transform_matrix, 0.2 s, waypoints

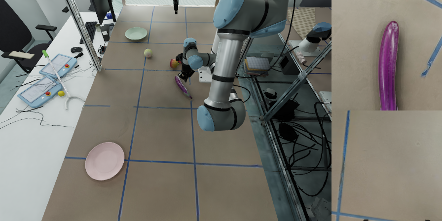R 330 -575 220, -6 2 -100, 12 -99 -2, 76. L 255 222 112, 0 0 -100, -89 -46 0, 1. Camera 369 1114 1016, 2 -56 -83, -100 -3 0
right matrix: 0.990 0.124 -0.061 0.330 0.125 -0.992 0.015 -0.575 -0.058 -0.023 -0.998 0.220; gripper: 0.076
left matrix: 0.462 -0.887 -0.001 0.255 -0.887 -0.462 0.004 0.222 -0.004 -0.001 -1.000 0.112; gripper: 0.001

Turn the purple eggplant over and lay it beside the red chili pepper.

right matrix: 0.990 0.124 -0.061 0.330 0.125 -0.992 0.015 -0.576 -0.058 -0.022 -0.998 0.220
left matrix: 0.462 -0.887 -0.001 0.258 -0.887 -0.462 0.005 0.224 -0.005 -0.001 -1.000 0.099; gripper: 0.040
